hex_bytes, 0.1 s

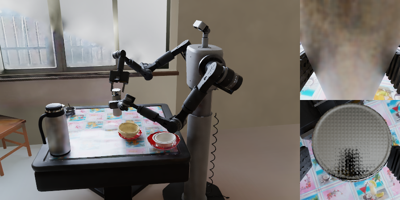R -241 602 1860, -12 87 -48, -97 0 25, 80. L -243 685 1833, -28 20 94, 96 -1 28, 66. Camera 878, 0 34 94, 100 0 0

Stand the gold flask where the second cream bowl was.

80080080080080080000385E80F81280A8057FB50A
